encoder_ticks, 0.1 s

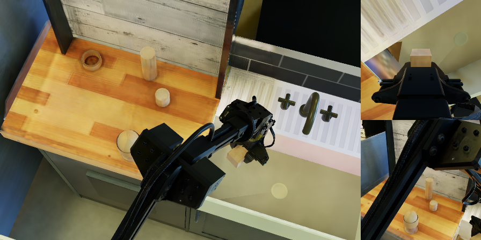R joints -22 42 2 2 46 6, 349 -143 100, -1 1 -100, -49 -87 0, 29. Camera 15 -132 1011, 36 13 -93, 33 -94 0
1795,2527,2073,2069,2570,2113,29

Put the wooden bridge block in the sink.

1779,2573,2048,2070,2548,2102,0
